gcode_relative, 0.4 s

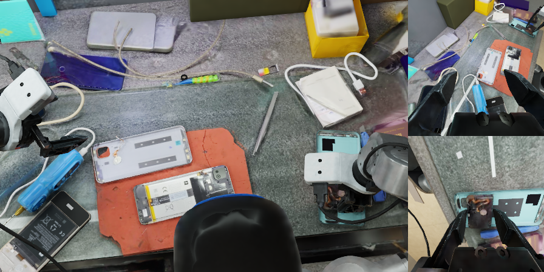R 202 -213 23, 2 15 -99, 97 -22 -2, 46. L 323 212 159, 38 -68 -63, -87 -50 1, 81. Camera -68 46 882, 42 -5 -90, -11 -99 0

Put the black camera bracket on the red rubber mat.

T1 G91 G1 X31.3 Y52.3 Z19.2 A0.2 B-0.1 C5.9 S0.0
T2 G91 G1 X0.0 Y0.0 Z0.0 A0.0 B0.0 C0.0 S82.2
